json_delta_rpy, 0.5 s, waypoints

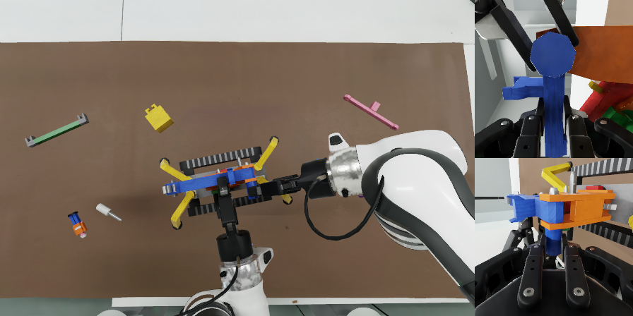R 452 -43 205, -17 84 -51, 10 -50 -86, 22. L 470 31 201, 98 19 1, 0 1 -100, 21. Camera 462 0 748, 11 0 -99, 0 -100 0

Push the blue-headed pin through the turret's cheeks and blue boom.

{"right": {"grip": 0.42}, "left": {"position": {"x": -0.3, "y": -0.3, "z": -0.1}, "rotation": {"roll": 0.1, "pitch": 0.5, "yaw": -0.2}, "grip": 0.41}}
